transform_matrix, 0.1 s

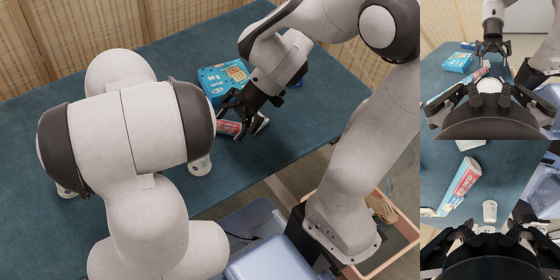R 328 -110 129, -2 68 -73, -100 -3 0, 85. L 337 -1 171, 2 -84 -55, -100 -3 0, 42. Camera -281 316 1103, 50 -30 -81, -50 -86 1
right matrix: 0.024 -0.999 -0.024 0.328 -0.732 -0.034 0.680 -0.110 -0.681 0.002 -0.733 0.129; gripper: 0.085
left matrix: 0.015 -1.000 0.024 0.337 -0.546 -0.028 -0.837 -0.001 0.837 -0.001 -0.547 0.171; gripper: 0.042

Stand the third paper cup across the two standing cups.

right matrix: 0.026 -0.999 -0.026 0.330 -0.734 -0.037 0.678 -0.092 -0.679 0.002 -0.734 0.124
left matrix: 0.019 -0.999 0.030 0.362 -0.524 -0.035 -0.851 0.059 0.851 0.001 -0.524 0.176
